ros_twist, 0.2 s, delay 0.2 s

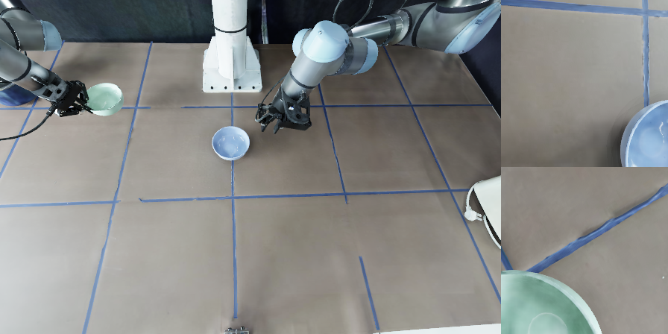R 293 -497 99, -21 13 -97, 83 -50 -25, 3. L 417 119 145, 0 -25 -97, -2 -97 25, 38. Camera 807 8 706, -41 7 -91, 6 100 5

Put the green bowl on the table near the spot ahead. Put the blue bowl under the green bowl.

right_twist: {linear: {x: 0.000, y: 0.000, z: 0.000}, angular: {x: 0.00, y: 0.00, z: 0.00}}
right_gripper: {position: 0.000}
left_twist: {linear: {x: 0.002, y: -0.003, z: -0.002}, angular: {x: 0.00, y: 0.00, z: 0.00}}
left_gripper: {position: 0.038}
